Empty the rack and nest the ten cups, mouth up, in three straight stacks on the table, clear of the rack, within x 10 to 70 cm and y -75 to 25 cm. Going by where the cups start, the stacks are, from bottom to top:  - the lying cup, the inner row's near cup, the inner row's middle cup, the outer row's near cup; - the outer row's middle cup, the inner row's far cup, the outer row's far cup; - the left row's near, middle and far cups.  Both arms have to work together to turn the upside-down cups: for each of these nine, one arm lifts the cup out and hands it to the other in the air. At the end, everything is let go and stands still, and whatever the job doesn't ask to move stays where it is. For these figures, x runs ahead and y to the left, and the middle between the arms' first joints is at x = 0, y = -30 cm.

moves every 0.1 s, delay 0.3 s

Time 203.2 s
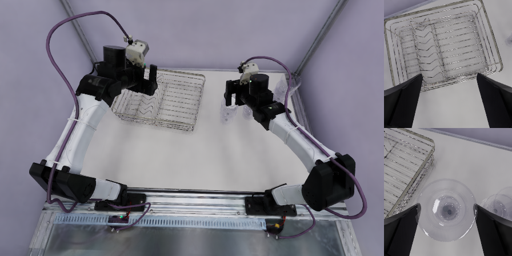C561 R543664390472542586595504529083 L456646380533553578592500462082

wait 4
R500504502
R500509503498501499490
R499520505495501498490
R498531506492501497490
R498539508490501496490
R498541508490501496490
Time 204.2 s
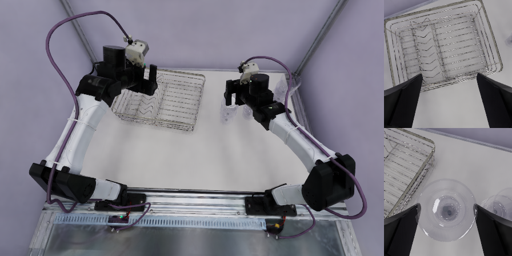C561 R543664390472541586595504530083 L456645380533553579592500462082

R498532506492501497490
R499522504495501498490
R499514502497500499514
R499510501497500499508
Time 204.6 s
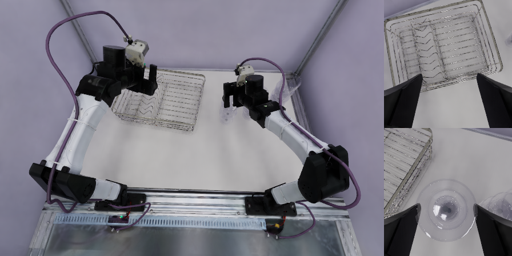C561 R542673392473548583596503529083 L456645380533552579592500462082

R499510501498500499507
R500512500497500499500
R500512499496500499500
R500513499496500498500
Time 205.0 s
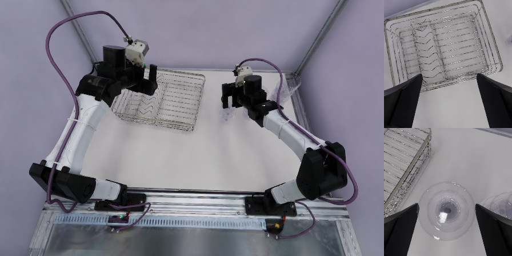C561 R542674393473549583596503529089 L456645380533552579592500462082

R501512498496500498500
R501509498497500499500
R502501495
R503496493
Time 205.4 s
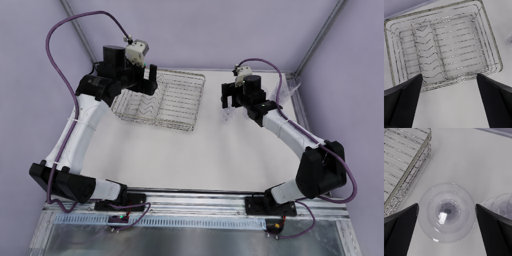C561 R542675394473550583596503529089 L456645380533552579592500462082

R504485488
R506473483
R514456474502503500500
R521443467506506501500
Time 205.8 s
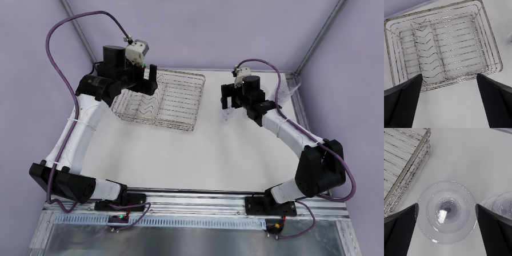C561 R542677393474552581596503529089 L456645380533552579592500462082

R534440456510512501500
R544443450512517501500
R550450446512521501500
R552462445509523501500
